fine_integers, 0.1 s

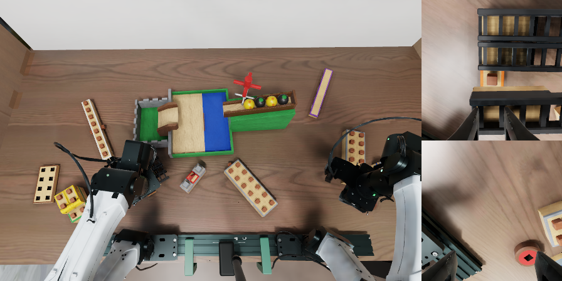R 150 -330 145, 0 0 -100, 81 -59 0, 57. L 172 251 102, 14 14 -98, 55 -84 -4, 19. Camera 60 37 806, 34 2 -94, 0 -100 -2
14964,-32992,14550,-27968,-14218,-2,5719,17166,25129,10233,-29130,-8613,-2601,1926

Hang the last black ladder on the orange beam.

14970,-32993,14554,-27975,-14223,-18,5790,16864,24969,8913,-29623,-8234,-2507,524
